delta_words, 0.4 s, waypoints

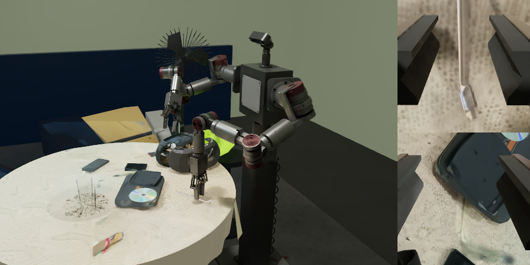R -152 622 1764, -10 72 -68, -74 -51 -44, 45. L 2 843 1467, 1 100 1, 56 -1 83, 30. Camera 870, 0 34 94, 100 0 0

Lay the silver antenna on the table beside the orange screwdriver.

R right 0 close 1 L down 10 near 1 ccw 1 open 1
